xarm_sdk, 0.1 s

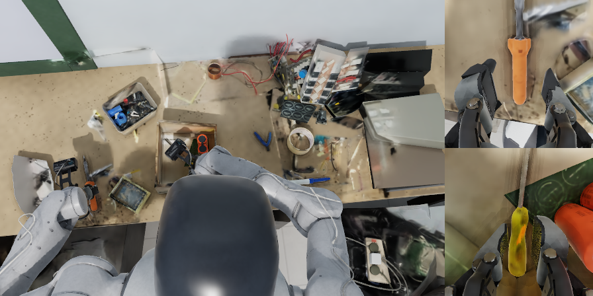R 401 90 32, 21 31 -93, 83 -55 0, 26. L 287 439 59, 35 14 -93, 36 -93 0, 48. Camera 68 -15 1306, 31 1 -95, 7 -100 1
right.set_servo_cartesian([400.9, 89.9, 31.5, -180.0, -22.1, 56.3])
right.set_gripper_position(183)
left.set_servo_cartesian([287.3, 439.3, 59.2, -180.0, -21.9, 21.3])
left.set_gripper_position(338)

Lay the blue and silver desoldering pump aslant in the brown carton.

right.set_servo_cartesian([401.9, 88.4, 66.2, -179.9, -22.3, 56.3])
right.set_gripper_position(181)
left.set_servo_cartesian([287.1, 439.3, 59.2, -180.0, -21.9, 21.3])
left.set_gripper_position(340)
